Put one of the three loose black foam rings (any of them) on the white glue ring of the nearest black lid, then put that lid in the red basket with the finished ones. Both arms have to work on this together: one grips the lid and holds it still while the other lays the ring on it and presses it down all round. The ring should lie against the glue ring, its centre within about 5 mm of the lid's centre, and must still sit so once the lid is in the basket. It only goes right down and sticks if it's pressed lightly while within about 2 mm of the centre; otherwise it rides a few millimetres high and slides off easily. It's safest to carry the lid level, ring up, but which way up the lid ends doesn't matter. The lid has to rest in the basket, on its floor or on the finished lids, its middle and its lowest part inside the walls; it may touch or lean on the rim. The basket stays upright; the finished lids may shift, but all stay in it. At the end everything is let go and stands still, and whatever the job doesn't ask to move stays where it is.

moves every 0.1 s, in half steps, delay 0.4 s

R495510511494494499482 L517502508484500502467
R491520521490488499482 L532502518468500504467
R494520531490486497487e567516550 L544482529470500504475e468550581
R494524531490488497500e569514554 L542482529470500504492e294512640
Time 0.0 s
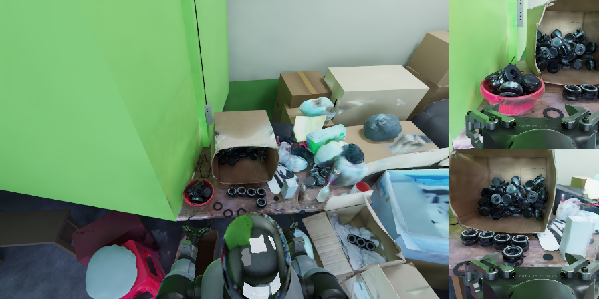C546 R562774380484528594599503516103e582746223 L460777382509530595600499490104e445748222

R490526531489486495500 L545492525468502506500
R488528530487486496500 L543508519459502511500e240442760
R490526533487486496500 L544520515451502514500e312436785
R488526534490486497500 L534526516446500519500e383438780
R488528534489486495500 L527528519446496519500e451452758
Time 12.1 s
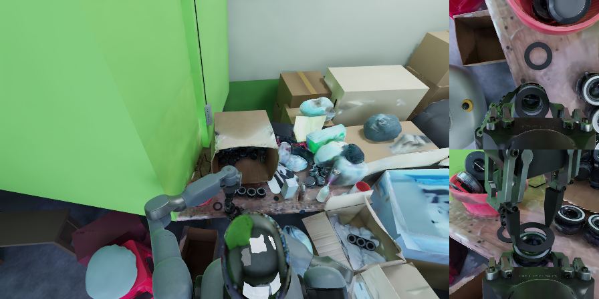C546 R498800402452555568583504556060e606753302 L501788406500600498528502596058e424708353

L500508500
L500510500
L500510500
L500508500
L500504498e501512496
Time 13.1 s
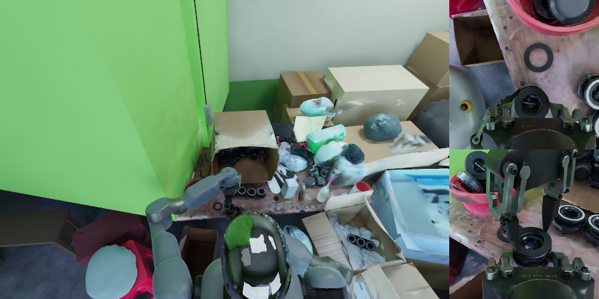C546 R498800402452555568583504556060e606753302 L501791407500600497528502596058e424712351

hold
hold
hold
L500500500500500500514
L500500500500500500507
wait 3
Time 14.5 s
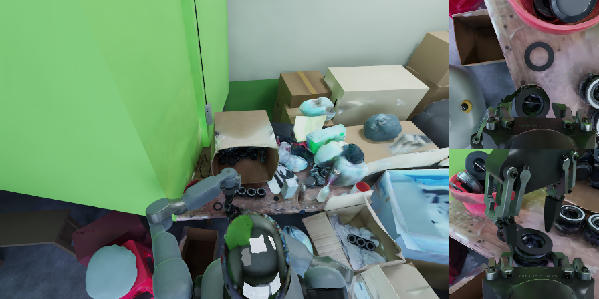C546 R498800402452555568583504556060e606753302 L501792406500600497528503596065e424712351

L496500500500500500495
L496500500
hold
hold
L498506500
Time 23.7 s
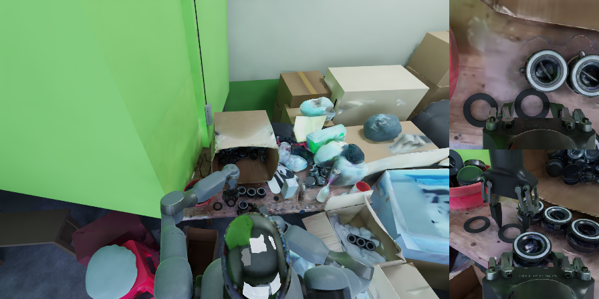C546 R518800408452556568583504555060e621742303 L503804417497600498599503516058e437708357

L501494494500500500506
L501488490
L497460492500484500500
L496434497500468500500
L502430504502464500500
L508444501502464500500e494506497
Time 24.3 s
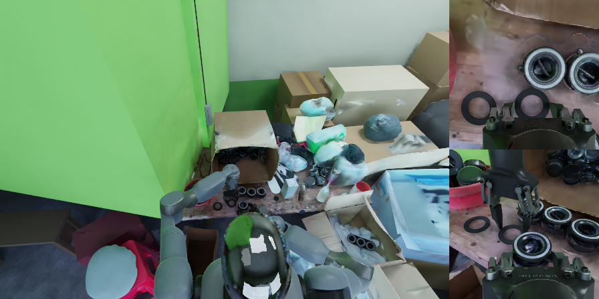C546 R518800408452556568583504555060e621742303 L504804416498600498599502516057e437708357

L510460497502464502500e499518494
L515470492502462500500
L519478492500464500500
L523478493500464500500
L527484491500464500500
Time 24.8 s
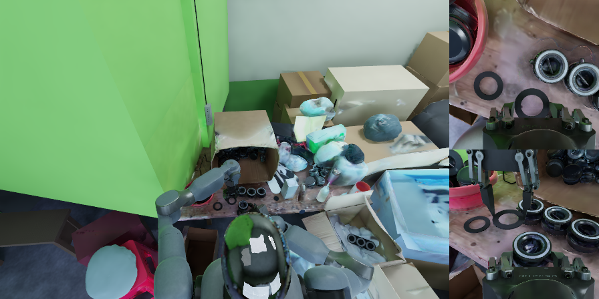C546 R518800408452556568583504555060e621742303 L505792415498600497590503544057e434706357

L527486493502464500500
L531490490502464500500
L533490488500464500500
L533494488500466500500
L527494491502472502500
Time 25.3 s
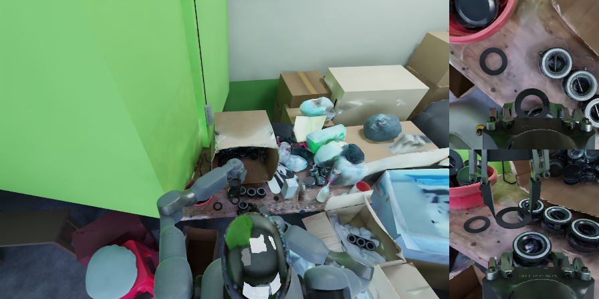C546 R518800408452556568583504555060e621742303 L510788414500600497569503572057e436707357

L521494493502478502500
L519496494500484500500
L516498496500486500500
L514498496500486500500
L514498496500488500500
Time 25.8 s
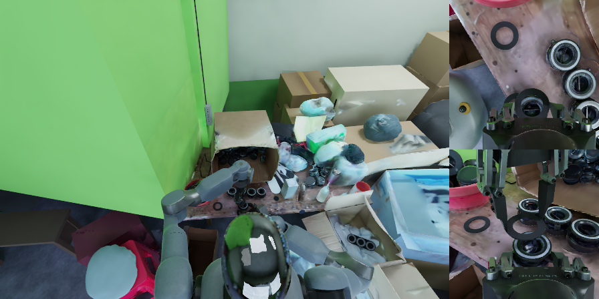C546 R518800408452556568583504555060e621742303 L518787413500600497544502590057e440707358

L514496496500488500500
L512496497500488500500
L506496499500494500500
hold
hold
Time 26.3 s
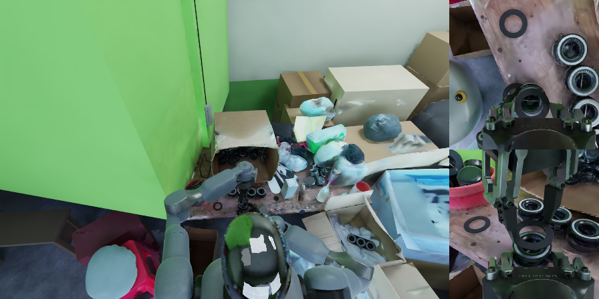C546 R518800408452556568583504555060e621742303 L522787411501600497533502594057e443708359

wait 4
L498502502
L494508503
L490512503
L488512503
L490512503
L494512503
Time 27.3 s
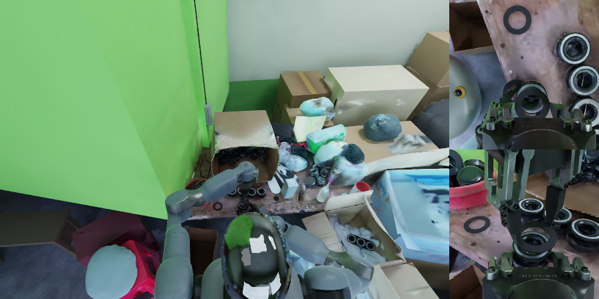C546 R518800408452556568583504555060e621742303 L522787411501600497529502596057e444708359

L496508500
L496504500e501512496
Le501512496
hold
hold
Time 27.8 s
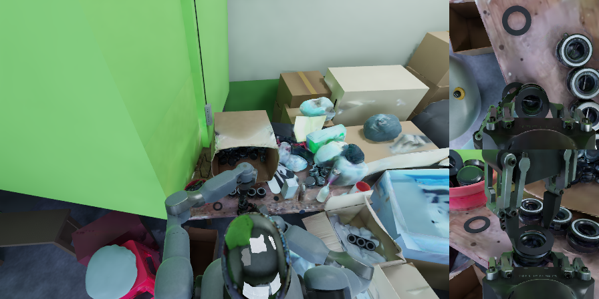C546 R518800408452556568583504555060e621742303 L521790412501600497529502596057e443709358

hold
L500504500
L500508500
L500510500
L500510500
L500508500
L500506500
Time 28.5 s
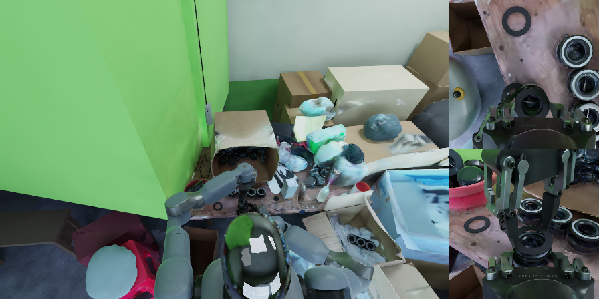C546 R518800408452556568583504555060e621742303 L521790412501600497529502596057e443711358

L500506500
L500508500
L500506500
hold
Le504510498
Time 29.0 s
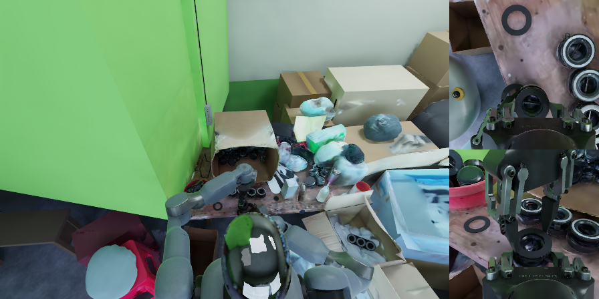C546 R518800408452556568583504555060e621742303 L521792412501600497529502596057e443712357

Le504510498
hold
hold
hold
hold
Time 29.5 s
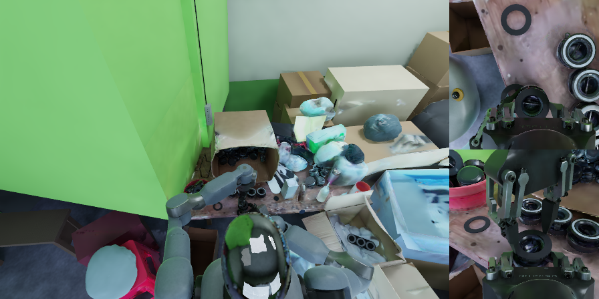C546 R518800408452556568583504555060e621742303 L521793412501600498529502596057e444713357

L500502500
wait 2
L500502500500500500514
L500502500500500500508
L500500500500500500505
hold
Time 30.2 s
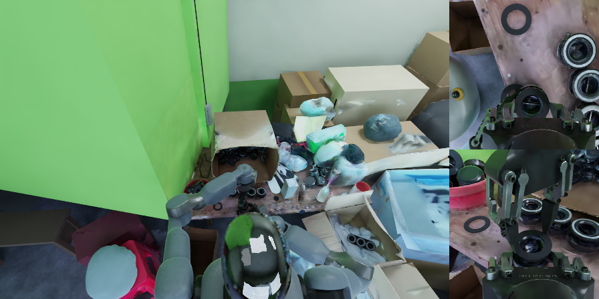C546 R518800408452556568583504555060e621742302 L521793412501600497529502596057e444713357

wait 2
L502488500
L504476500
L502480502
L498492502
hold
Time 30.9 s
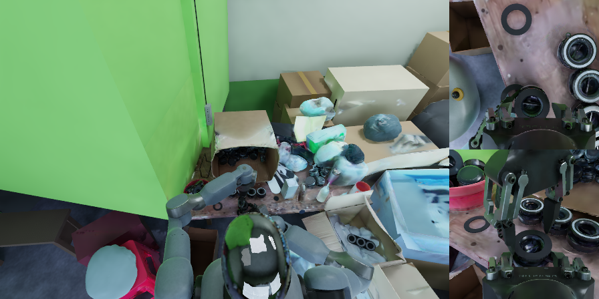C546 R518800407452556568583504555060e621742302 L521793412501600497529502596066e444713357

hold
hold
hold
hold
hold
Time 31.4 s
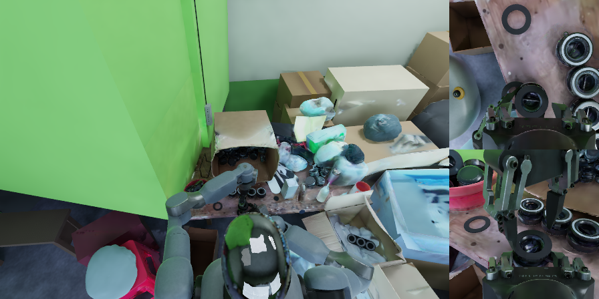C546 R518800408452556568583504555060e621742302 L522790412501600497529502596066e444711358

L500500500500500500477
L500500500500500500477
L500500500500500500483
L500500500500500500495
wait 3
L500506500
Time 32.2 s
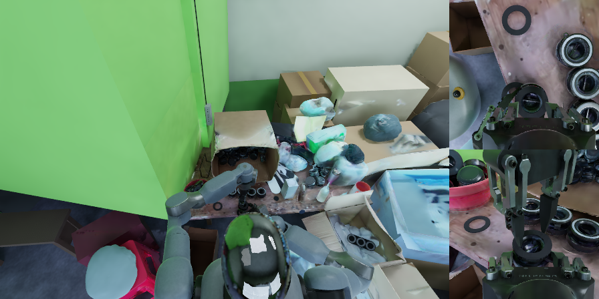C546 R518800408452556568583504555060e621742302 L522790412501600497529502596044e444711358

L500512500
L500514500
L500514498
L500508500
L502504500
L502494500
L502484500
L502486500500534500500
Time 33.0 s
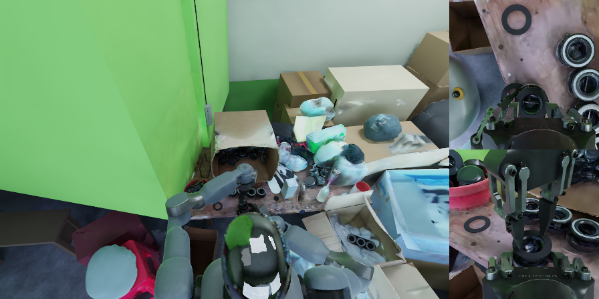C546 R518800408452556568583504555060e621742302 L521792412501600497529502596043e444711357

L502494502500568500500
L500502500500588500500
L498500502502598500500
L498500502502600500500
L500500502500600500500e500504498
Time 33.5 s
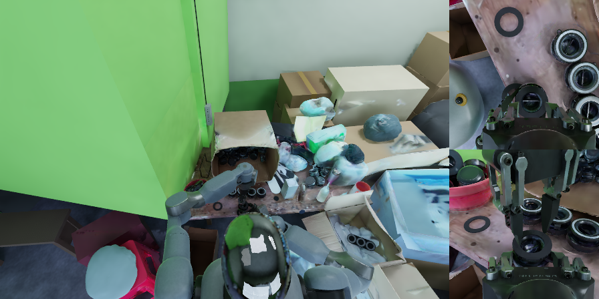C546 R518800408452556568583504555060e621742302 L522790411501600497545502589043e443710358

L502500502500592500500e502500500
L504502498500582500500
L502506498500546500500
L500510502500512500500
L500514502e501470508
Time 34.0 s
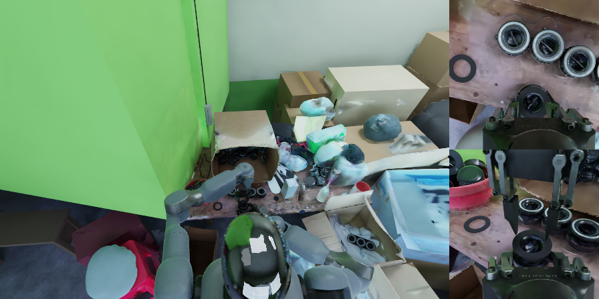C546 R518800408452556568583504555060e621742302 L521790407498600498598502520043e442708359

L502514498e501466510
L497502504
hold
L502478500
L502454500
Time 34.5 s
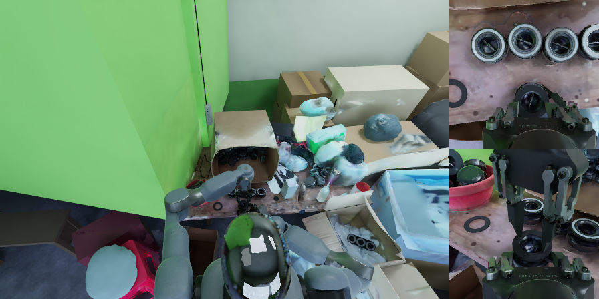C546 R518801407452556568583504555060e621742302 L520792405498600498600502491043e442705360

L502464504
L502486504
hold
hold
L476488489504500500500
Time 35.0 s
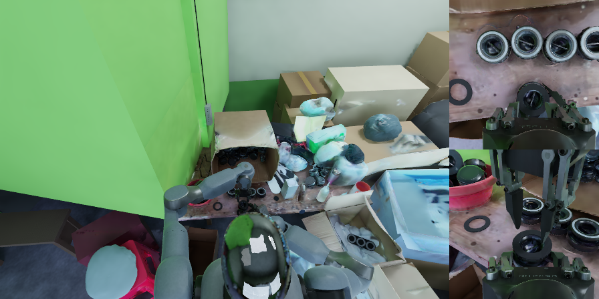C546 R518801407452556568583504555060e621742302 L520787405497600498600503491043e441700360

L451476478508500499500
L445468477508502499500
L454472469510504499500e427460481
L449478466514504498500e420456476
Re505490511 L445484464514504498500
R486472500e504488516 L451488460514506498500
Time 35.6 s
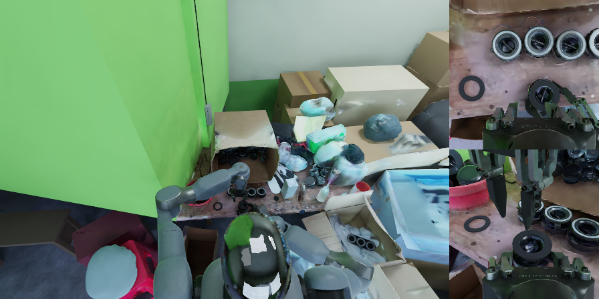C546 R518801407452556568583504555060e621742303 L513784403497600502600503492043e433698358

R474446499504498500490 L452490458514506498500
R462430499504498503490 L450492456514504498500e430474458
R453440498505498505490 L450496458514504498500e432472454
R444444501507496507490 L449494460516506498500
R439450499509494505490e482500530 L448496458516504498500
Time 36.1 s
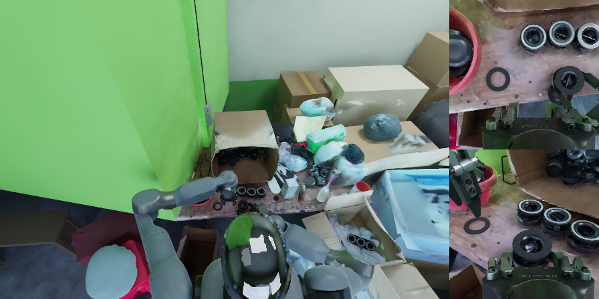C546 R517797408453556568584503555060e621741304 L498780396499599514600503491043e413692351

R438456502511496507490e480502533 L448498454514504498500
R430462501511496509490 L450502452514504496500
R429468499511496509490 L448502456516504496500
R460484501507498505490 L472502469508504499500
R460490503507498507490 L474502469508502499500
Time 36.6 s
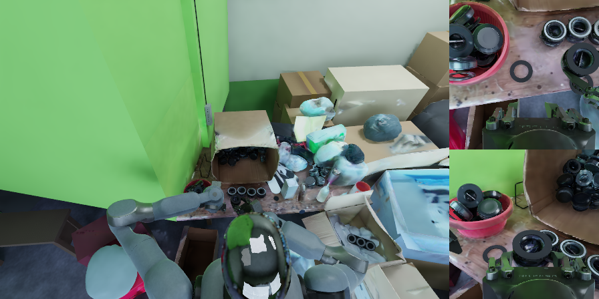C546 R505783409449549571582503557060e617742309 L483779388500596528599503490043e396688337

R445484509513496510490 L458500471514502496500
R426482505516494512490 L444506457514502496500
R460496503509498507490 L470504469508502499500
R462498505509498509490 L470502469510502499500
R449494510516498514490 L452500472516502496500
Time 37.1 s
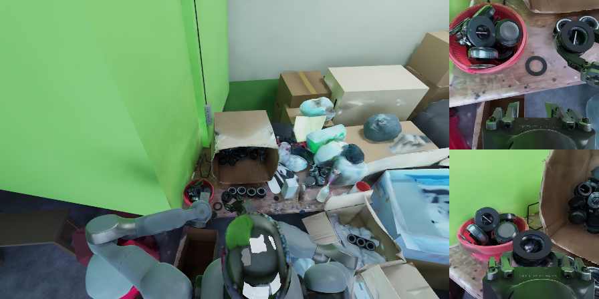C546 R491776410444538574580504559060e610745313 L472779381502592540599503488043e384688321

R436500506516498514490 L443506459514500496500
R447510509516498512490 L471504473508500499500
R455510512516498514490 L496504486
R465514510513500510490 L506500497
R474514505509500507490 L504500500
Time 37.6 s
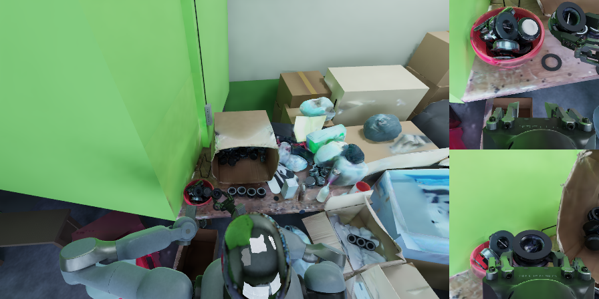C546 R477771412439520576578504562060e602750315 L459779374504585552599503488043e375687300

R479512507507500507490
R481512506507500507490
R482512504507498505490
R484512504507498505490
R487510506507500505490
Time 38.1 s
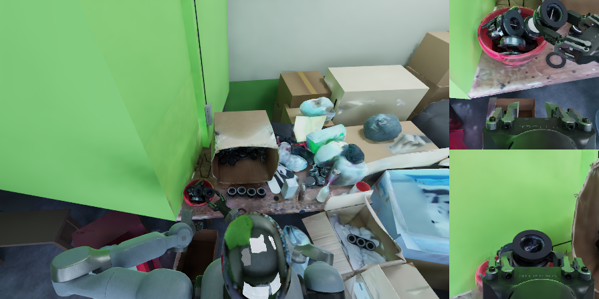C546 R468771415437503578578504563060e592754316 L457779372504584553599503488043e373686293

R484508502507500505490
R486510502507500505490
R490510501
R496510500
R498506498
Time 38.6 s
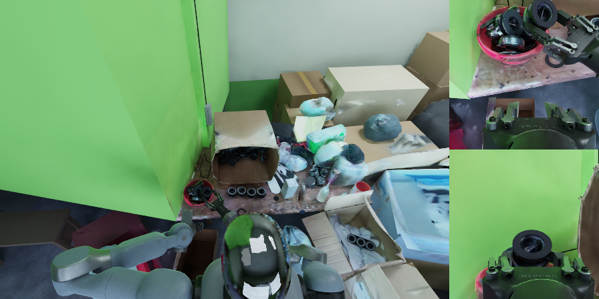C546 R463772417437493577577504564060e586755316 L457779372505584553599502488043e373686293

R498504498
R498502498
R498502496
hold
hold
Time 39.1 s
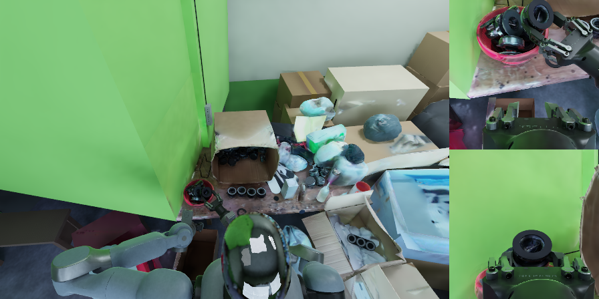C546 R462773418437491577577504564060e584756316 L457779372505584553599502487043e373686293

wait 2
R497510506
R495520511
R495520509
R499518506
R498516502
R498518502
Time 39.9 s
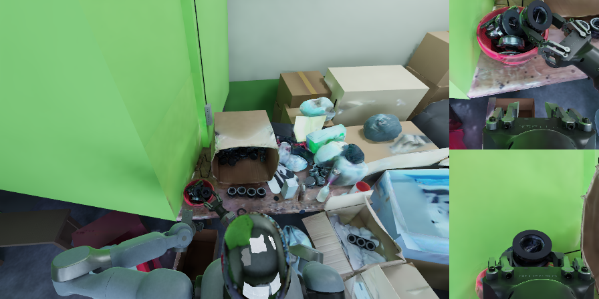C546 R461774418437490577577504564060e583756317 L457779372505584553599502487043e373686293

R498518500e498494512
R498518500e499494512
R500516500
R502512502
R500510500
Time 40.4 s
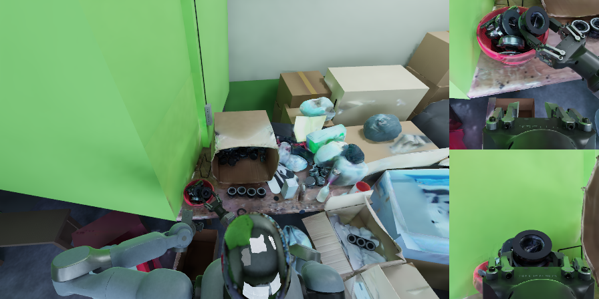C546 R461778419437490577577505564060e581756317 L457779372505584553599502487043e373686293

R500508500
R500508500
R500508500
R502508500
R502506500
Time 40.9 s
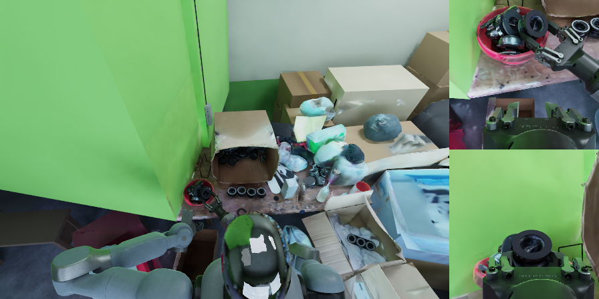C546 R461780419437490577577504564060e580756319 L457779372505584553599502487043e373686293

R502506500
R502506500
R502504500
R502504500
R502504500
R502504500
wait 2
R500502500500500498514
R500502500500500498510
R500498500500500502507
R496488499
R494490499
R496490499
R510488483
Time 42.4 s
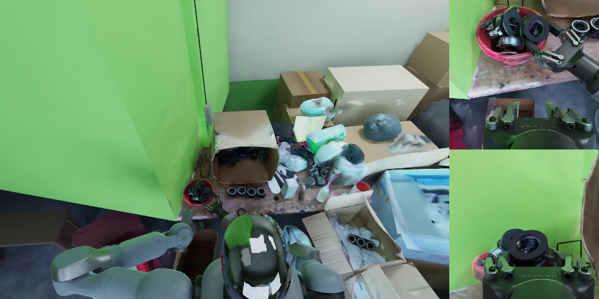C546 R461782419437492577577503564069e581756319 L457779372505584553599502487043e373686293

R526488467
R541484453
R538474449
R531468454
R515480472
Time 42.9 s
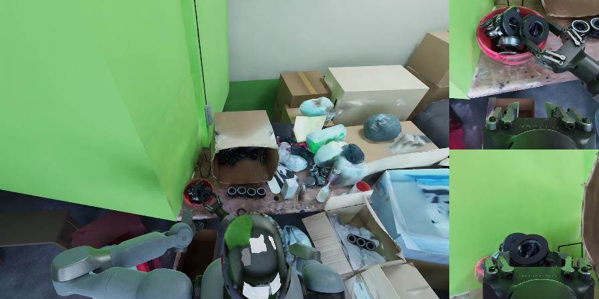C546 R463780417437490577577504564069e582756317 L457779372505584553599502487043e373686293

R519458472
R528430462
R519444473
R503474490
hold
